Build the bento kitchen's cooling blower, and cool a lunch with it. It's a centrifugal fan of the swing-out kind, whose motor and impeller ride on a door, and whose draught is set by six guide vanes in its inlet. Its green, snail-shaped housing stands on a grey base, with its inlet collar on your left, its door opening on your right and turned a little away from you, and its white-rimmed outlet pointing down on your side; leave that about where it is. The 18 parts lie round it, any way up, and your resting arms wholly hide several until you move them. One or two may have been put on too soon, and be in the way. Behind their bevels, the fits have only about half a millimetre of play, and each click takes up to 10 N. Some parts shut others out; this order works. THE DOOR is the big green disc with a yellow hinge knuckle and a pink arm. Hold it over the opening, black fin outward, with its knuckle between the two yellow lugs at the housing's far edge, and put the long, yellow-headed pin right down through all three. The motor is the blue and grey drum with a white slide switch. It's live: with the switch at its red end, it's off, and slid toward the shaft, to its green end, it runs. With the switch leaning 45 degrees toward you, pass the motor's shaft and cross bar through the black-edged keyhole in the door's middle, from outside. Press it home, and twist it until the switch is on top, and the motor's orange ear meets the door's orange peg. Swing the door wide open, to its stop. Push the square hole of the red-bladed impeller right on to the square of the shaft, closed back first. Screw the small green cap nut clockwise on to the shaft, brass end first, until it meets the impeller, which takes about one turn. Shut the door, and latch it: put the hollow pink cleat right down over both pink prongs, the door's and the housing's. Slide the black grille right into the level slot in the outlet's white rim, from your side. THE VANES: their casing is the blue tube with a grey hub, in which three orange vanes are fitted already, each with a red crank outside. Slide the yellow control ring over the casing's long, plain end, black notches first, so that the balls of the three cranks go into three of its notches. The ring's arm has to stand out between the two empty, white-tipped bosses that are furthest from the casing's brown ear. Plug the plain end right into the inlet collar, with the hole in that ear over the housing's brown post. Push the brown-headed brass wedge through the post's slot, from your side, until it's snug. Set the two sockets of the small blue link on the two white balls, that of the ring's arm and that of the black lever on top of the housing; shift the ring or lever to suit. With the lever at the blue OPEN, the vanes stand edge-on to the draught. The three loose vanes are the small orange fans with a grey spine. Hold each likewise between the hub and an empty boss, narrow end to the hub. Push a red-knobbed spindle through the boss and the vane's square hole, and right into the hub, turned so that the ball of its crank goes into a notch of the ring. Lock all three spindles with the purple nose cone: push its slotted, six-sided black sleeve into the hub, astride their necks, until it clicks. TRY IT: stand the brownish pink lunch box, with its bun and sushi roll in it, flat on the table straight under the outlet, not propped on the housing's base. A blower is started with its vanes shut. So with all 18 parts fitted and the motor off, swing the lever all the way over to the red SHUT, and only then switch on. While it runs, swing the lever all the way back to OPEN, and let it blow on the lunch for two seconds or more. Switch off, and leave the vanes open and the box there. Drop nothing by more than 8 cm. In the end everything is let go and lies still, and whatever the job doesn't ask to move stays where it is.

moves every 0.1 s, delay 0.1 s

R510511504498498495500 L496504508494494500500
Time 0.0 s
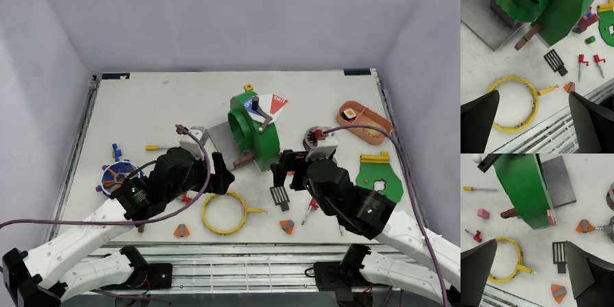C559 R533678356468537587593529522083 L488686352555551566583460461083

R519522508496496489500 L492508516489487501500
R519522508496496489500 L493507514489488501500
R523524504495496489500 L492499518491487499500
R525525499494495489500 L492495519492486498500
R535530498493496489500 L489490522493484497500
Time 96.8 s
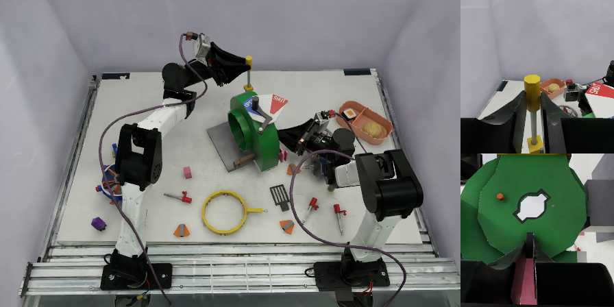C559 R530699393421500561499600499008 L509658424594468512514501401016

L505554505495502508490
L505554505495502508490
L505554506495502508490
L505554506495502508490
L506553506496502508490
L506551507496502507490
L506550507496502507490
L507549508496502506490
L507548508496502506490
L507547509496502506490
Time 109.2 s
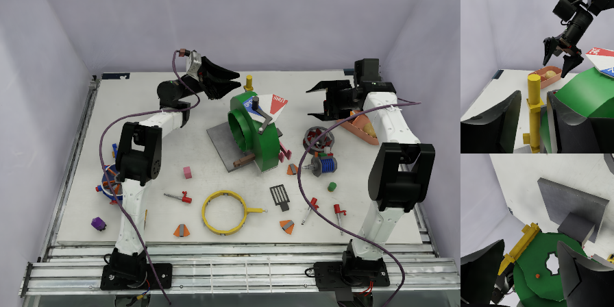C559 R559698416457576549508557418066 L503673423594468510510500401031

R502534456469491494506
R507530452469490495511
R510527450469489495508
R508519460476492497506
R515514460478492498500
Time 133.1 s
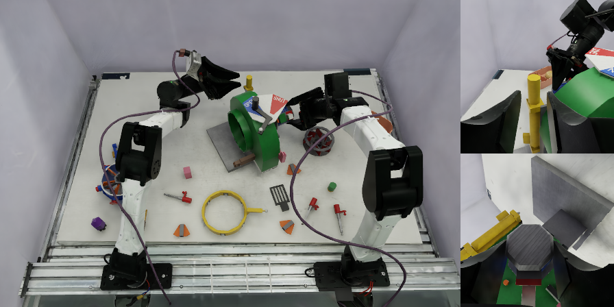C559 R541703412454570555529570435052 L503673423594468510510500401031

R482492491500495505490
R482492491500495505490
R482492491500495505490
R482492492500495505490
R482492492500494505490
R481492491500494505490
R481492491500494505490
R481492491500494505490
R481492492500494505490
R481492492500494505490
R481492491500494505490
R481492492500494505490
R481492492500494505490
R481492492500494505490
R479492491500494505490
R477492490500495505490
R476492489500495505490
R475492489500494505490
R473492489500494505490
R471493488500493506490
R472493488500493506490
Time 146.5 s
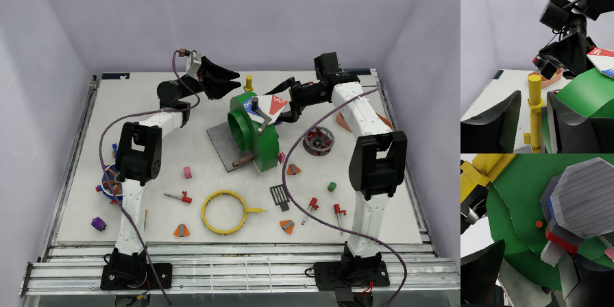C559 R521683403412546512528570434063 L503673423594468510510500401031

R511511514502502495500
R519515514501502495500
R526517516500502495500
R532519517499503495500
R535521522499504494500
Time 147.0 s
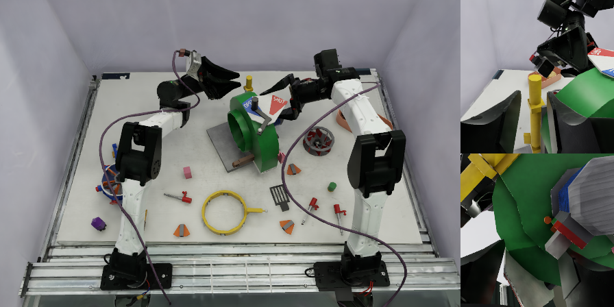C559 R521681403410543510528572437063 L503673423594468510510500401031

R537524527498506492500
R535526531497506491500
R533526531496506490500
R531526533497506490500
R530526533497505490500
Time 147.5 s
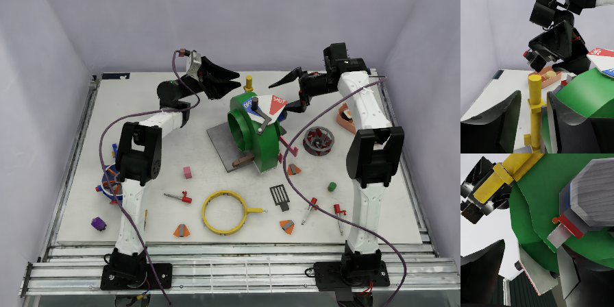C559 R527679410409541510526573437063 L503673423594468510510500401031

R531521521497505490500
R533517508495505490500
R531507498494505491500
R529495496494505491500
R527492502499505491500
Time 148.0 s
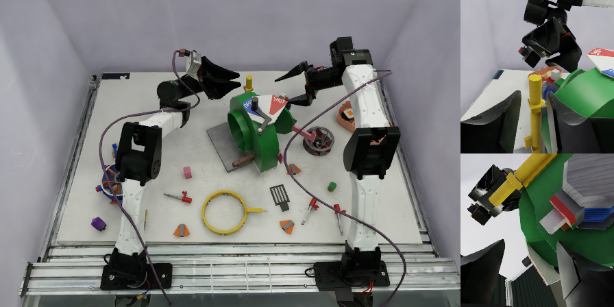C559 R532677413410542510527573437063 L503673423594468510510500401031

R525500507499505491500
R524518508495505491500
R522527510493506490500
R522531511492505490500
R521530512494505490500
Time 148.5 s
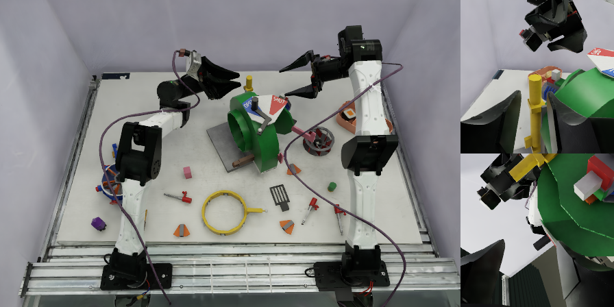C559 R533668412409540513526576440063 L503673423594468510510500401031

R521528512495505490500
R521527513496505490500
R520526512496505490500
R515522509498504490500
R508515505499502491500
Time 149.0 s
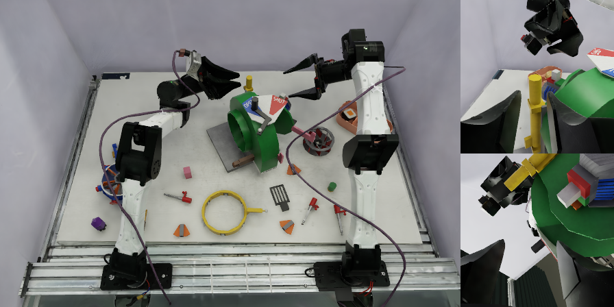C559 R537672414411543514525573436063 L503673423594468510510500401031

R502508502501500493500
R500504501501500495500
R499502501
R498500500
R497498500
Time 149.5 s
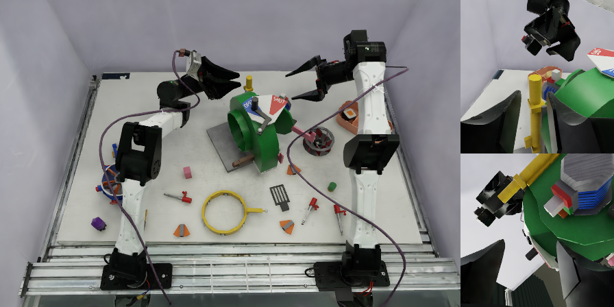C559 R539675415414549516528571436063 L503673423594468510510500401031

R497497499
R498497500
R499497500
R499497500
R499497499
R499497499
R499497499
R500497499
R500497500
R500497500
R500497500
R503497495504501493500
R505496491508502486500
R511488480513502479491
R516477468517503475491
R520475457519502473480
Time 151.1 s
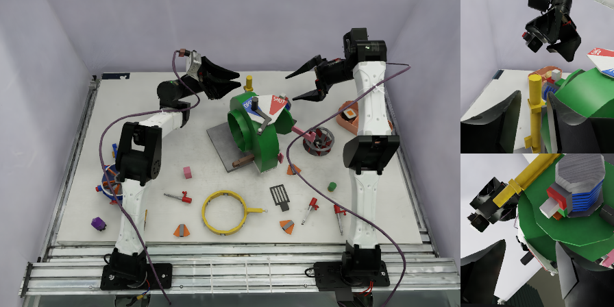C559 R540676413420557517535569436058 L503673423594468510510500401031

R522474459526501473485
R518483481525499478490
R517509489519498477485
R515527491514497475486
R514541487511497471477
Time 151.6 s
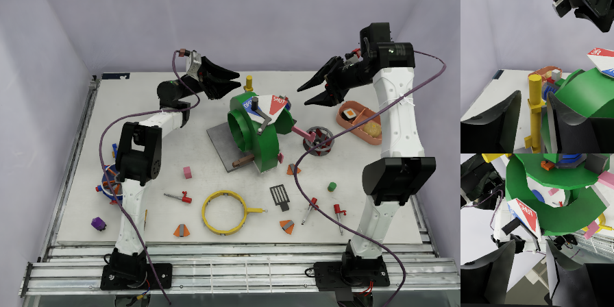C559 R545664395435570531552570451032 L503673423594468510510500401031

R514535486515496469486
R514533493518497468482
R515536501519499467491
R516543511518502467489
R517546518518505467500
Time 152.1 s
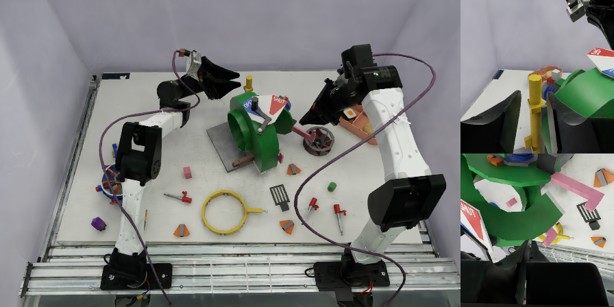C559 R546678385457583535575554461001 L503673423594468510510500401031

R516546521516506473500
R515544522515507478500
R513536520512505486500
R511530517510504491500
R516517526511501494500
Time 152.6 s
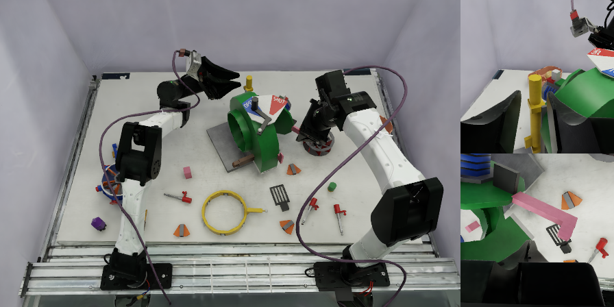C559 R546696385478588542586538465000 L503673423594468510510500401031

R521508534513498495500
R528500545518496494500
R532500551520494493500
R527503545517494493500
R524506547516492493500
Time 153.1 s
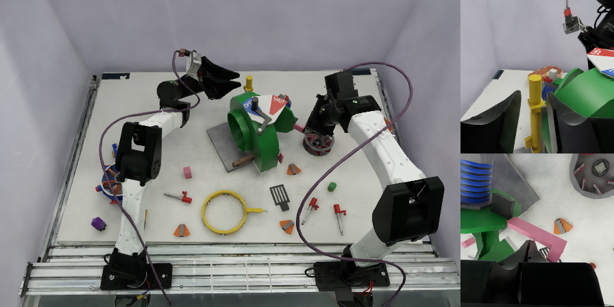C559 R553696394480582554588540473000 L503673423594468510510500401031

R523507550517490493500
R520506544515492493500
R520503549517491493500
R517498553519490492500
R515496549518491493500
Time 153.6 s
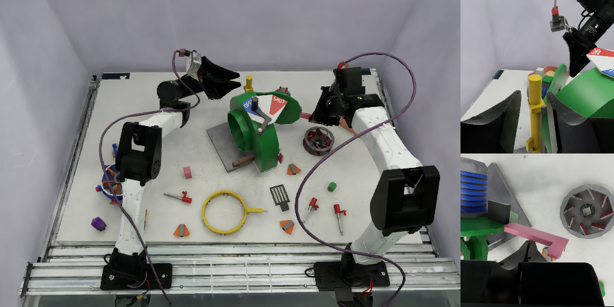C559 R559699406477575562591539487000 L503673423594468510510500401031

R514494555520490493500
R512491557521488492500
R510490552520490493500
R508491555521489493500
R505491555522488492500
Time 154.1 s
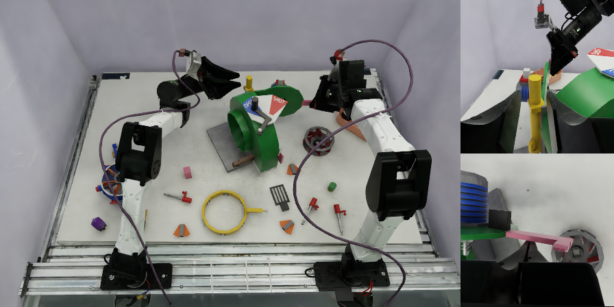C559 R561699421472566569594535505000 L503673423594468510510500401031

R505490550520490493500
R502490553521489493500
R500491553522487493500
R501490548520489494500
R498492549521489493500
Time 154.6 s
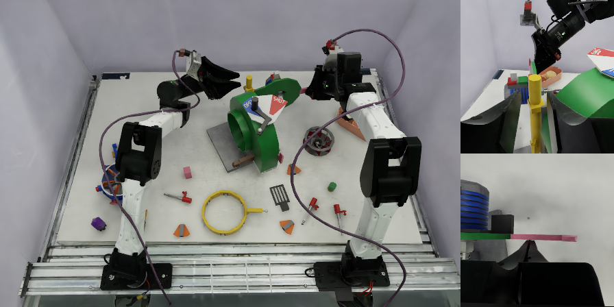C559 R558698435463555575593528524000 L503673423594468510510500401031

R495492549522488493500
R492490552523487493500
R488491551523487494500
R486494544521488495500
R485493538520489495500
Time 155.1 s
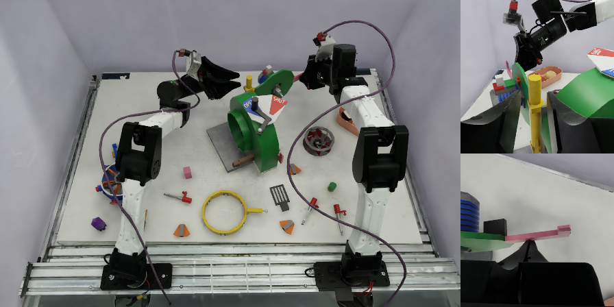C559 R555698449454544577589519542000 L503673423594468510510500401031

R485492534519490496500
R485492530518491496500
R489492524515494497500
R491494521513495497500
R493494519512496497500
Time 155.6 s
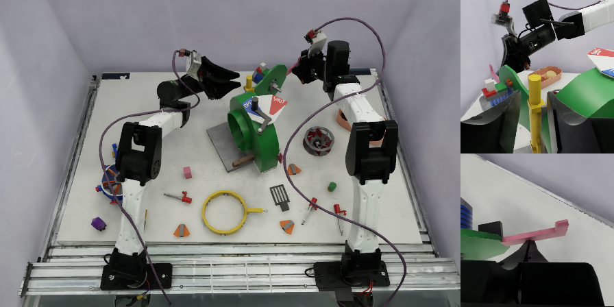C559 R549698457446535577584511554000 L503673423594468510510500401031

R493494520512497497500
R496496517510498498500
R496498516509498498500
R496499516509498498500
R495499517510498498500
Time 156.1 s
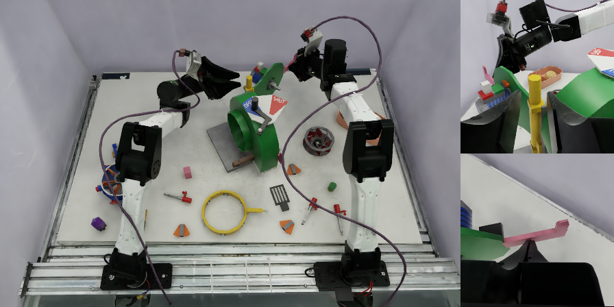C559 R547697460443531576581507558000 L503673423594468510510500401031

R495500517509498498500
R497499515508499498500
R498498513508500498500
R500498510507501498500
R500498510507501498500
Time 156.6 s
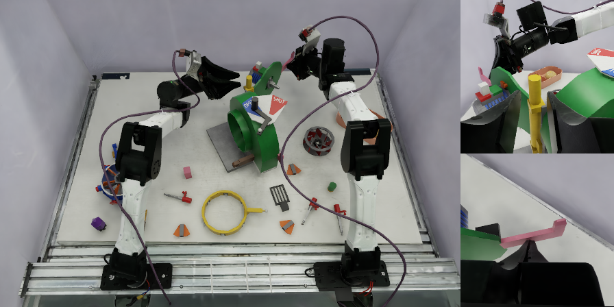C559 R545697462441529576580505560000 L503673423594468510510500401031

R500498510506501498500
R500498510506501499500
R500498509506501499500
R500498508505501499500
R500498507504501499500
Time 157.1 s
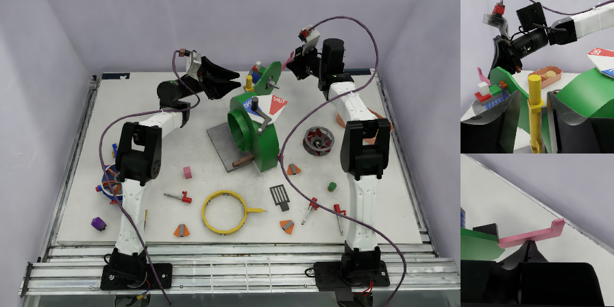C559 R545698463441528576580503560000 L503673423594468510510500401031

R500498506504501499500
R508497500504501500500
R516496493505501500500
R526501484500505501500
R532501475495509502500
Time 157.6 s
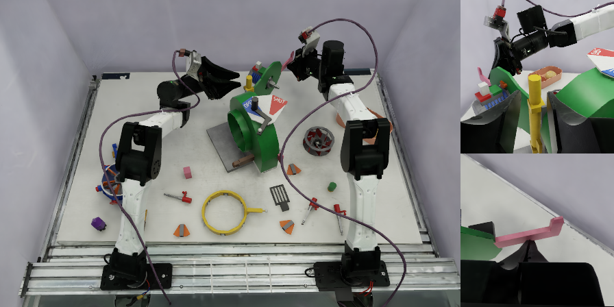C559 R546701463442528576580502560000 L503673423594468510510500401031

R538490474492516503514
R541480477491521503506
R540480479489525504508
R539490477485526505500
R540503473481527505507
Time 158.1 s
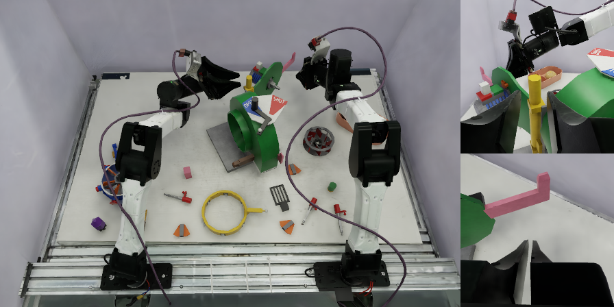C559 R554702455453535581588508548006 L503673423594468510510500401031

R543511471479528505505
R544513468479529505507
R544511465479529505500
R542508462480529505507
R541506460480529504505
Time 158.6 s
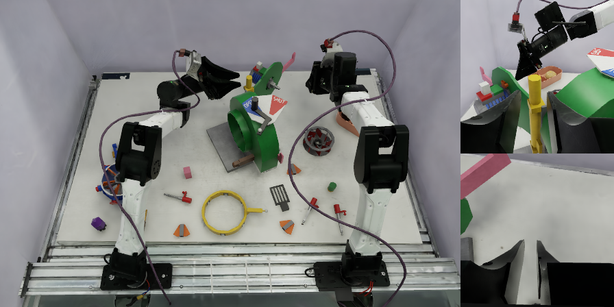C559 R565706448473550583596519520015 L503673423594468510510500401031

R538507457480529504508
R536510454480529504505
R532513449479529503509
R528515446478529502506
R521515443478529501510
